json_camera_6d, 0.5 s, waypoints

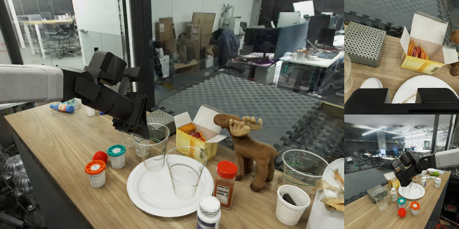R -74 60 597, 58 34 74, 78 6 -63, 7. Camera 426, 0 -89 -45
{"arm": {"position": [-0.074, 0.060, 0.597], "rotation": [0.257, -0.939, 0.227, 0.775, 0.060, -0.629], "gripper": 0.007}}

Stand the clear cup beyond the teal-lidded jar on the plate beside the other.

{"arm": {"position": [-0.072, 0.085, 0.605], "rotation": [0.282, -0.922, 0.266, 0.776, 0.057, -0.628], "gripper": 0.003}}
